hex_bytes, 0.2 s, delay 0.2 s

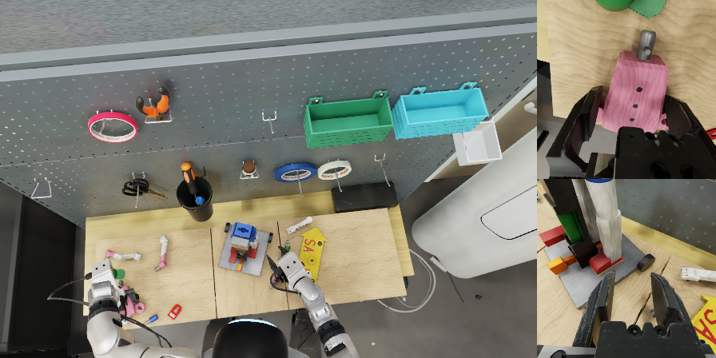R 27 1154 220, -54 42 73, 81 2 59, 37. L -393 1204 91, 0 100 -1, 97 0 24, 68. Camera 1257, 1 93 36, 100 -1 0

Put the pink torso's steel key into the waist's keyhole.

8008008008008008008EC81B7F27EE8008008002B9
